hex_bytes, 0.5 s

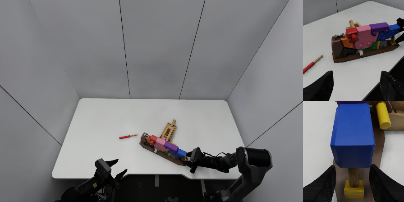R 216 923 323, -74 58 34, 43 2 90, 39. L -126 754 225, 62 44 65, 72 0 -69, 56. Camera 970, 2 77 63, 100 -2 0

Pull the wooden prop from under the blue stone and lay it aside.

7FC80080280E7FF809AA88008008008008008006F6
